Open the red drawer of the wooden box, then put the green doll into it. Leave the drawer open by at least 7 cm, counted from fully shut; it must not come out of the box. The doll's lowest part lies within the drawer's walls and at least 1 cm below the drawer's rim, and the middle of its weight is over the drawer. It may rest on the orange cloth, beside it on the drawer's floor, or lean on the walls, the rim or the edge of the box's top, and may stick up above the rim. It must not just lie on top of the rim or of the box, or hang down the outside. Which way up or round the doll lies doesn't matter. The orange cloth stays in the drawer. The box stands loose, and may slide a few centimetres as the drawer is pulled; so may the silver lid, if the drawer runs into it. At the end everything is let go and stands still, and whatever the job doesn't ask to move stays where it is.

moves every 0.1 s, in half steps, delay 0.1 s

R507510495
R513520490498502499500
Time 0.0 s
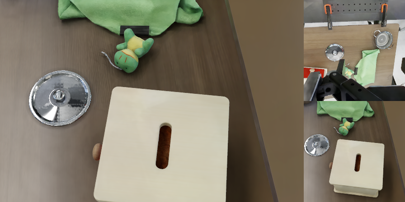C564 R427549332498598519488481597089e310465331

R530544476495502496500
R545566464494504495500
R562594445489506491500
R575616432486508489500
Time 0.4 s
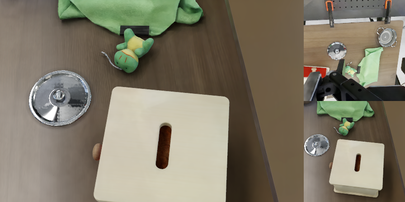C564 R430552331500598518490482598089e312465331

R584630421483510486500
R587638418480512486500
R589640415479514485500
R591640417477514484500
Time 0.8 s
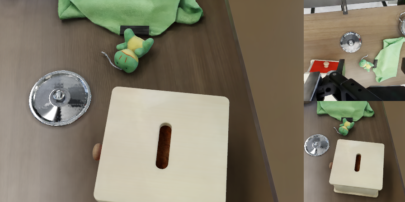C564 R443572321509599510495490599089e327462331

R592640415477516484500
R591640417477516484500
R592638418479516485500
R594636419480516486500
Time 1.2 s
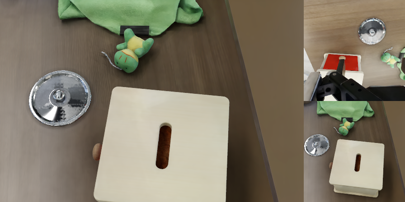C564 R454592310518598499502501600089e349463331

R592620425483512489500
R587608431486510491500
R571582444491508492500
R558560457494508495500
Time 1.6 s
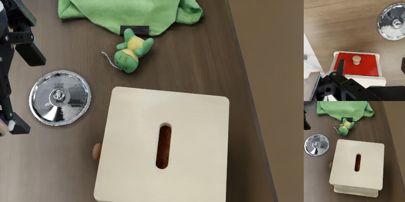C564 R464609301522597490507509599089e370469331

R543532473497506495500
R531512487499504494500
R523500493501504496500
R517496495
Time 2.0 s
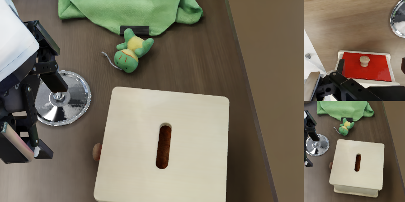C564 R469616297523597487508511599089e379474331

R514494496
R511496496
R508498496
R507500498
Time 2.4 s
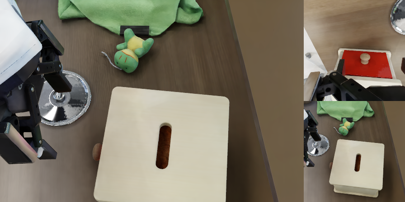C564 R470615297524596488509510599089e379474330

hold
hold
hold
hold
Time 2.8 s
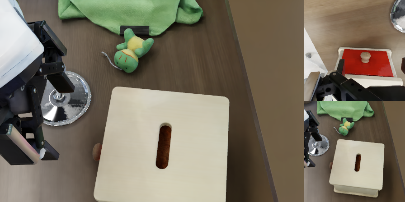C564 R471615296524596488510510599089e379474330

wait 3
R504510498498500499490
R511522496500500500490
R525550492500502500468
R537572486500504500476
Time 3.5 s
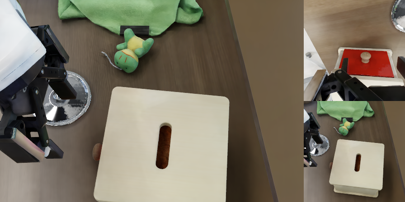C564 R471616296525596488510510599078e381475330

R544582481500502500476
R544582481499502502486
R539570483
R535554485
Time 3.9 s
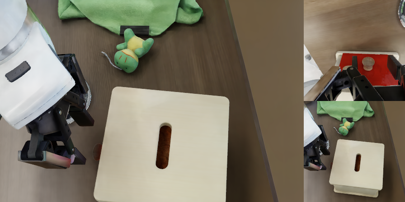C564 R476627295524596487512510599052e389482328

R526532490
R518514494
R511504496
R506498499
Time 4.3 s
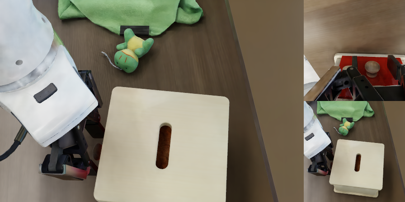C564 R479633293524596487513510599052e394487327

R503496500498498499460
R500498500500498500460
R500498500500498500460
R500498500500498500462
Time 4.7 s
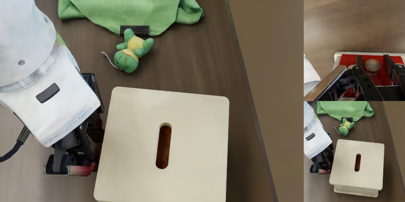C564 R480632293524596487513510599035e395487327

R498498499500498500471
R498498499500498500477
R498498499500498500477
R498498499500498500477
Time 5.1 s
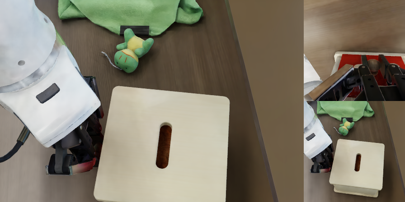C564 R480632293524596487512510599024e395487327

hold
hold
hold
hold
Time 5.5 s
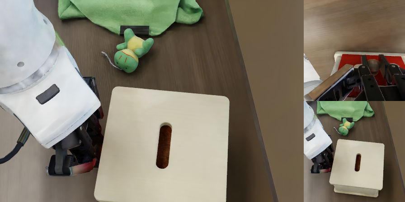C564 R480632293524596487512510599024e395487327

R490498502
R481498505
R468498505
R457498506
R438498509
R424498511
R407496513
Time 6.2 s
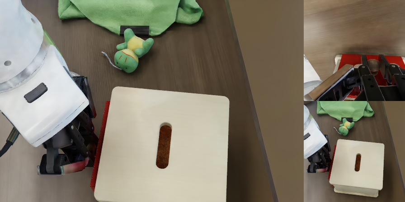C564 R477632293525596487512510599024e393486327

R393496514
R392496516
R395496515
R410496512
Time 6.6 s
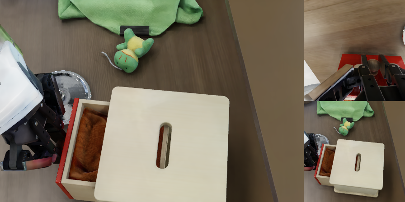C564 R466632295525596487512511599024e390483326

R427496510
R448496507
R465496505
R476496504
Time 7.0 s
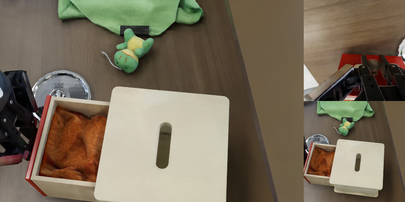C564 R458632296525596487512511599024e387480326

R481496505
R483496505
R486496504
R489496504
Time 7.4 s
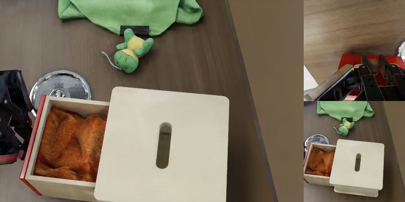C564 R456632296525596487512511599024e386480326

R495496503
R499496502
R503496500
R504496501
